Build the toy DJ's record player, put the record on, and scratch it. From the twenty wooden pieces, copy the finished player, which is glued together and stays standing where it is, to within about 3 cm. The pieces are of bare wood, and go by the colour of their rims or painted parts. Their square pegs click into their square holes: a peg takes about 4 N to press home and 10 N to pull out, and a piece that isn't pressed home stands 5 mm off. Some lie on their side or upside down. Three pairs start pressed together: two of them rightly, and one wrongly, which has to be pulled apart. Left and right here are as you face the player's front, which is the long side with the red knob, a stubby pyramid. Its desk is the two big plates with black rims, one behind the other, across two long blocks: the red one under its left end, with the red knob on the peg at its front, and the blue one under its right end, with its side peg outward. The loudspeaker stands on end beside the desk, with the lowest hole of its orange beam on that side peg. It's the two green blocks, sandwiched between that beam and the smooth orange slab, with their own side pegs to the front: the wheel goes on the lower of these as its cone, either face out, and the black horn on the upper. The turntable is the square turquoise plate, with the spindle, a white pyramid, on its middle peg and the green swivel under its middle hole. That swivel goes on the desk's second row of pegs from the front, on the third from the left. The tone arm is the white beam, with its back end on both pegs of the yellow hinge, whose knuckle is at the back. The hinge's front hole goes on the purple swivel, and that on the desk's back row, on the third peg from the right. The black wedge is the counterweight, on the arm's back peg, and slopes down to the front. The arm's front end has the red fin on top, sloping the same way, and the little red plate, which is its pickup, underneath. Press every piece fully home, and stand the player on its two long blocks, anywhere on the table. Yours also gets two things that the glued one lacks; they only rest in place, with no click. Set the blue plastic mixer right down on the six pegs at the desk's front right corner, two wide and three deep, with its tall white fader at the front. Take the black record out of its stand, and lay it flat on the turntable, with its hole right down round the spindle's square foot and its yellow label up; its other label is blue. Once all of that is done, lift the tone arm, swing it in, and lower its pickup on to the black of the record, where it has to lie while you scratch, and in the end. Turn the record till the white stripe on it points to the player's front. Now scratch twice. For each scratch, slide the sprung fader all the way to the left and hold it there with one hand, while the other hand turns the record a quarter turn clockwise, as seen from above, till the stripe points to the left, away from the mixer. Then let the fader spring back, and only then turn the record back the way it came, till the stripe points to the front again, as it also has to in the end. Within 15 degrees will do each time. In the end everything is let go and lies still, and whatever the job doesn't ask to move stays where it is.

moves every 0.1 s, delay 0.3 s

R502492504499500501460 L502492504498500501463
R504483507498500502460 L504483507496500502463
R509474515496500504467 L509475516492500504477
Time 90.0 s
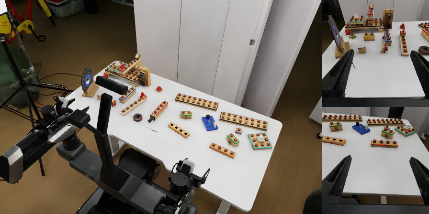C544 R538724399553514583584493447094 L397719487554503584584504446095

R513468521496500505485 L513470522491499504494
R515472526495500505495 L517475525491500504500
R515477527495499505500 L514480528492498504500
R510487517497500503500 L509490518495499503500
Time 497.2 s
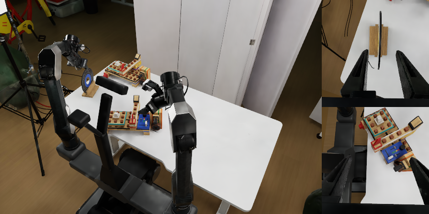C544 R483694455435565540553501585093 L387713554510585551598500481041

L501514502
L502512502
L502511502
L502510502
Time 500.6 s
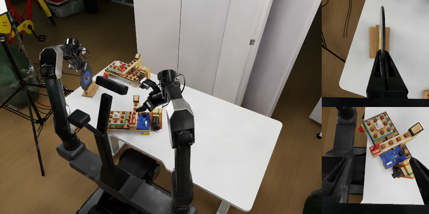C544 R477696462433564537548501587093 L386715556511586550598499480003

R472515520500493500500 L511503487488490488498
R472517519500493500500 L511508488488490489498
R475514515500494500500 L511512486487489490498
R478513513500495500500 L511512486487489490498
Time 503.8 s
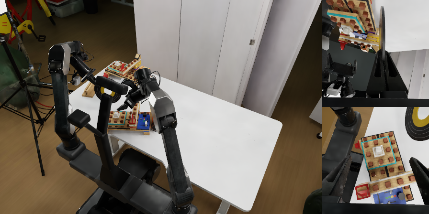C544 R452711478427564523530500595093 L417716519567569471512528595003

L514483494486490491498
L514484494485491491498
L511490491483492492498
L510495489482493493498
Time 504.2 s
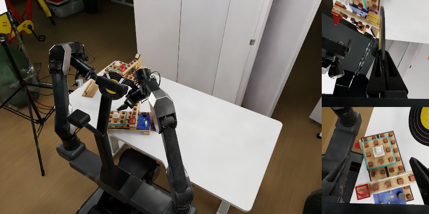C544 R452711478427564523530500595093 L423710518580554472501545589003

L508502487480494495498
L506506485480495496498
L504511482479496497498
L503514479479497498498
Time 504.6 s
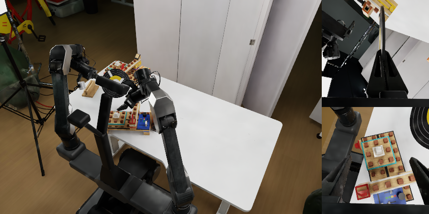C544 R452711478427564523530500595093 L427708515587538470498565576003

L502517476478497499498
L501518473478498499498
L499517469478498500498
L498517467477498501498
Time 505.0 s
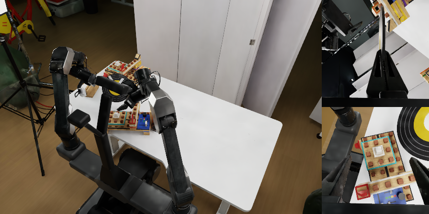C544 R452711478427564523530500595093 L428713507590527466496583556003

L498513467478499501498
L498510468479499500498
L498508472482499500498
L498506475484498501498
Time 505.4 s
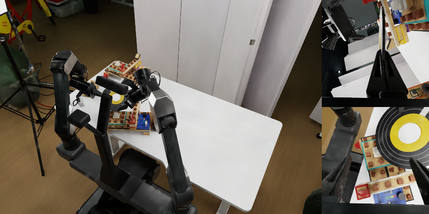C544 R452711478427564523530500595093 L427719495591517462495595531003

L499506480487498501498
L500506483489499501498
L500507488492500501498
L500508491494500501498
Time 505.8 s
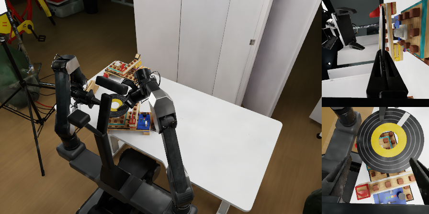C544 R452711478427564523530500595093 L426723486592510461494599512003

L501508494495499500498
L501508496496499500498
L501507498
L501506499
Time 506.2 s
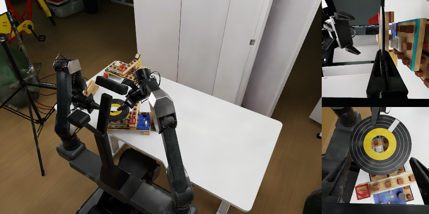C544 R452711478427564523530500595093 L426726482592508461494600505003

L501506499
L501506499
L501506499
L501506499
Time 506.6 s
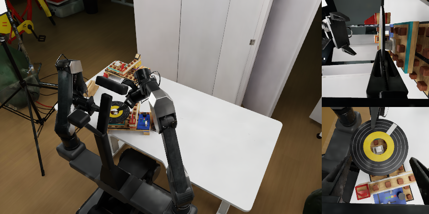C544 R452711478427564523530500595093 L427729482592507461494600505003

L500503499
hold
hold
hold
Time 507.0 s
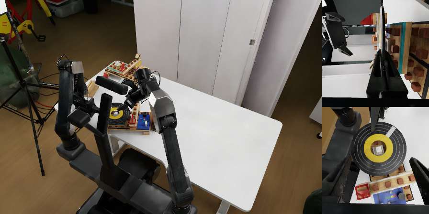C544 R452711478427564523530500595093 L427732482592507461494600504003

L503499499
L506499499
L505501498
L502503499
L500503500
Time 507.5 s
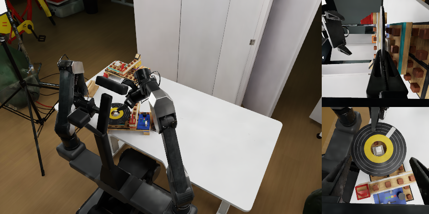C544 R452711478427564523530500595093 L428732482592507461493600502003

L500503500
L500504499
L500505499
L500503500
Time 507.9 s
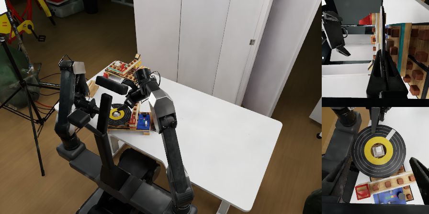C544 R452711478427564523530500595093 L428733482592507461494600503003

hold
hold
hold
R508499497499507498460 L500500500500500500514
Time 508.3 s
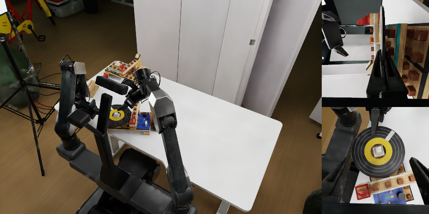C544 R452711478427564523530500595093 L428734481592507461494600503003

R517498494498514496460 L500500500500500500511
R522496488498516496460 L498500501500500500507
R524491486500517497469 L496500502
R526495484500519498481 L491500505
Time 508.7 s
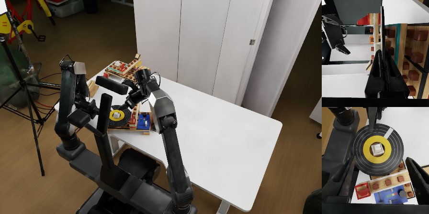C544 R455713478432568528539502592062 L428734481592507461494600503013

R527498483500519498493 L486500509500500501500
R528501481500518498500 L481495514503501501500
R528504481501518499500 L477491516508503500500
R529507480501518500500 L486487514513506500500
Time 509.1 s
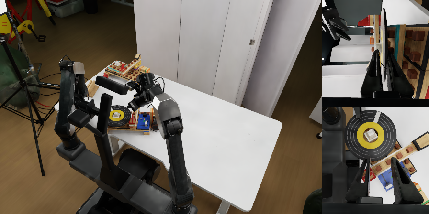C544 R465711473444570544562501578031 L425734482591507459493600502013

R529509479501518500500 L495484512517508501500
R528512479502517501500 L501483506519512501500
R527513478502516501500 L503483504519513501500
R526513478502515501500 L503486501518514501500
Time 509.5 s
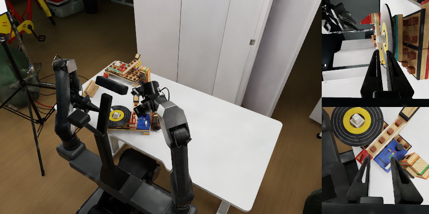C544 R476714467459571558581499559031 L419729487588514454493598516013

R523511480502513501500 L503488499517514500500
R519511482502510502500 L504491497515515501500
R516510484502509502500 L504494497515516501500
R514508487502508501500 L505497497514517501500
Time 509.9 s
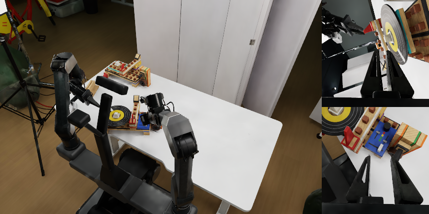C544 R486719459472568567592499539031 L420724488578527443498592540013

R512507489502506501500 L505500497513517502500
R509507490501505501500 L505502497512518502500
R509507491501505501500 L505503497512518501500
R507505493501504501500 L505504498512518501500
